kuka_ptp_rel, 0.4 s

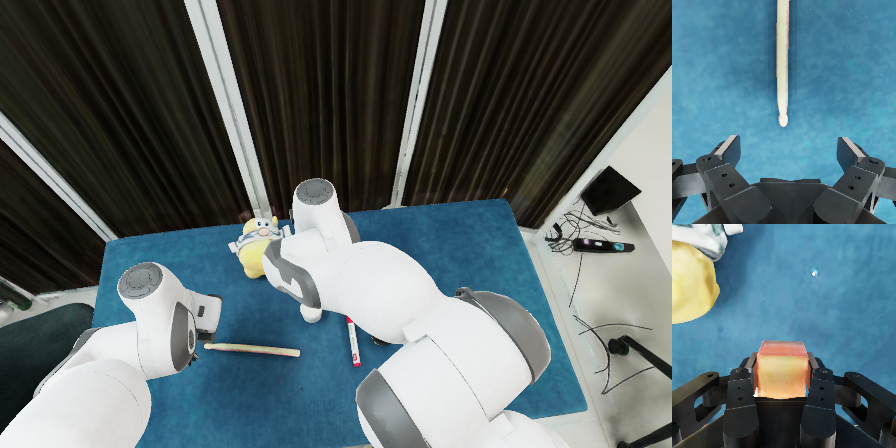R joints 48 21 -21 -121 15 141 -38, 511 20 109, 0 3 -100, 17 -99 -3, 39. L joints 11 -16 -5 -164 -2 148 62, 348 293 134, 0 0 -100, -99 15 0, 85. Camera 66 -2 1110, 49 -3 -87, -7 -100 -1

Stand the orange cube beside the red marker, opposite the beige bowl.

R: PTP_REL {A1 3.27, A2 -7.16, A3 0.17, A4 -8.92, A5 -4.17, A6 2.26, A7 7.53}
R: GRIP(0.2)
L: GRIP(85.0)
